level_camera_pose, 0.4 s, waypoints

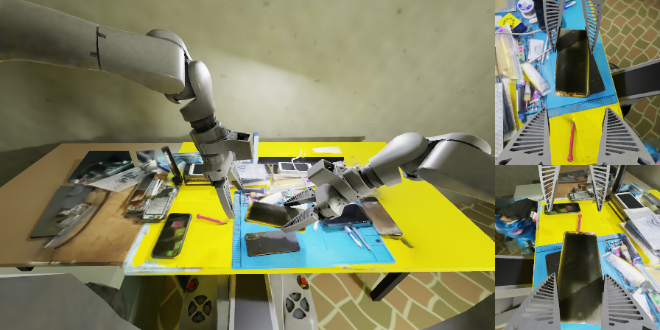R 123 482 383, -63 76 15, 21 -2 98, 82. L -30 435 401, 26 96 -5, -18 0 -98, 101. Base. Camera 575, 1 61 80, 100 -1 0
R531620346437576515521498598082 L493609350526596495482500402101 B500500500

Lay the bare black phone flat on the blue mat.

R545622341438576518524497597041 L486606351531595495483500402102
